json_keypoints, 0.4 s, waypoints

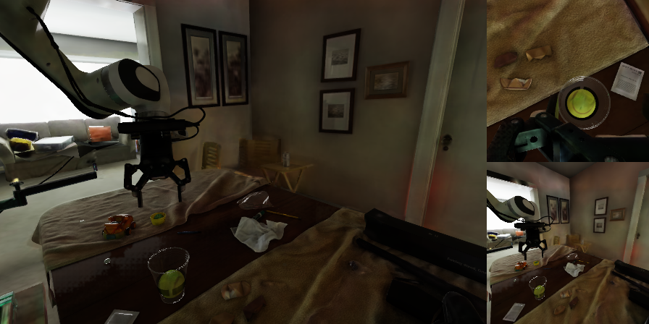R 386 45 251, -19 -44 -88, -91 42 -2, 85. Camera 203 -467 487, 63 73 -26, 76 -65 -2
{"arm": {"points": [408.7, 97.5, 357.1, 433.8, 23.1, 252.4, 339.0, 67.0, 250.5]}}

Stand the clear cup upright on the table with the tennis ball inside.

{"arm": {"points": [395.7, 98.2, 364.2, 420.2, 21.7, 259.8, 321.7, 68.4, 259.2]}}
